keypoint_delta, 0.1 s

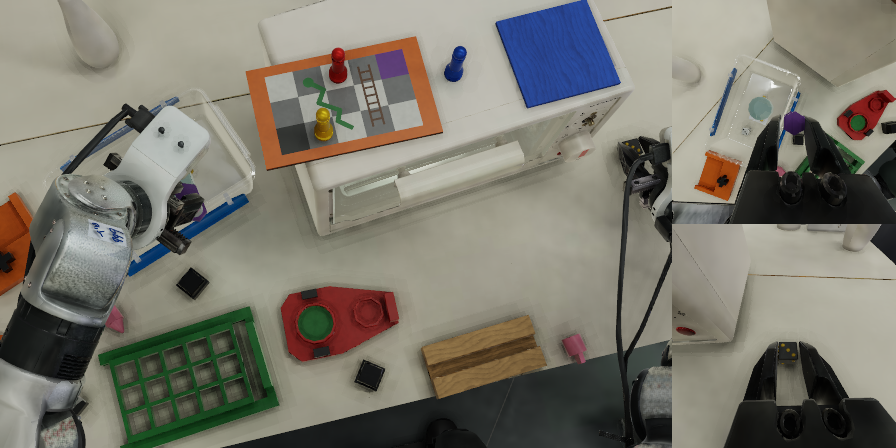R 337 800 301, -23 51 83, 96 0 26, 20. L -140 680 210, 27 88 38, 80 2 -60, 20. Camera 819, 0 97 26, 100 0 0

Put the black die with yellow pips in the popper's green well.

R500500500519500506481500495 L473503501475498526505498497
